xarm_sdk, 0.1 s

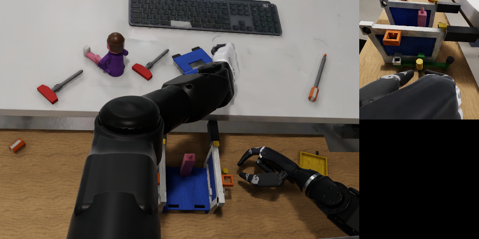R 431 -66 -63, 0 87 -50, 100 3 6, 18, tips -22 94 166, -23 135 174, -27 102 120, -46 104 116, -64 103 111. L 625 17 35, 51 36 -78, 58 -82 0, 64, tips -6 77 167, -6 156 177, 7 99 121, 26 105 118, 44 109 116. Camera 8 192 713, 57 -13 -81, -2 -99 14
right.set_servo_cartesian([431.3, -66.5, -62.7, 173.1, -60.1, 97.9])
right.set_gripper_position(158)
right.move_thumb(-21.6, 94.3, 165.6)
right.move_index(-22.7, 134.9, 173.7)
right.move_middle(-27.0, 101.9, 120.4)
right.move_ring(-45.6, 104.1, 115.9)
right.move_little(-63.9, 102.5, 111.1)
left.set_servo_cartesian([624.6, 16.9, 35.5, -179.9, -39.0, 35.3])
left.set_gripper_position(586)
left.move_thumb(-6.5, 77.3, 166.7)
left.move_index(-6.4, 155.9, 176.6)
left.move_middle(6.6, 99.2, 121.5)
left.move_ring(25.7, 105.5, 118.1)
left.move_little(44.3, 108.6, 115.6)

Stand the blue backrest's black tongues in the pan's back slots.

right.set_servo_cartesian([431.4, -66.4, -62.7, 173.0, -60.0, 98.0])
right.set_gripper_position(209)
right.move_thumb(-21.6, 94.4, 165.6)
right.move_index(-22.6, 134.5, 173.6)
left.set_servo_cartesian([623.6, 16.1, 31.7, -179.7, -38.7, 36.0])
left.set_gripper_position(176)
left.move_thumb(-6.5, 77.2, 166.7)
left.move_little(44.3, 108.6, 115.7)
